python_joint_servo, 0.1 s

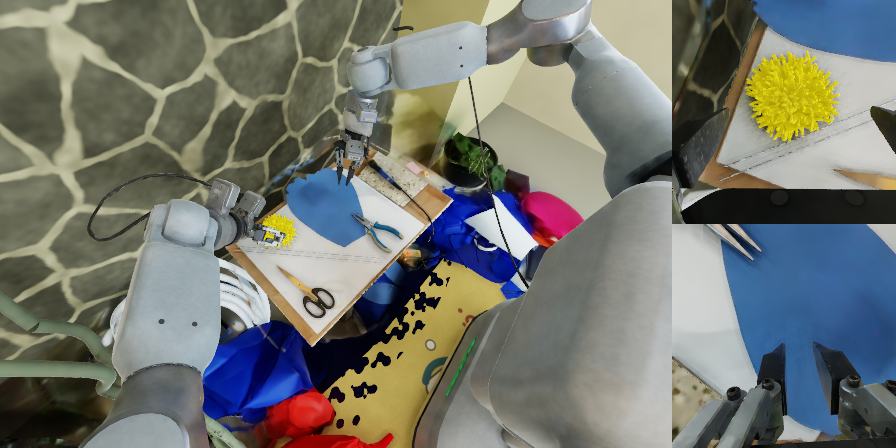R joints -146 -47 90 68 27 27 -62, 545 -211 49, -6 40 -91, 77 60 21, 22. L joints -33 -56 85 -72 -63 22 46, 594 40 89, 9 -55 -83, -98 -18 1, 100. Camera 228 259 763, 30 -41 -86, -81 -59 0
right.servo_j([-2.540, -0.829, 1.563, 1.187, 0.470, 0.468, -1.078])
right.gripper.move(0.022)
left.servo_j([-0.577, -0.977, 1.489, -1.252, -1.091, 0.383, 0.796])
left.gripper.move(0.100)

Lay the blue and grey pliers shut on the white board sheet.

right.servo_j([-2.492, -0.803, 1.552, 1.304, 0.390, 0.459, -1.062])
right.gripper.move(0.032)
left.servo_j([-0.620, -0.894, 1.493, -1.325, -1.074, 0.384, 0.821])
left.gripper.move(0.101)
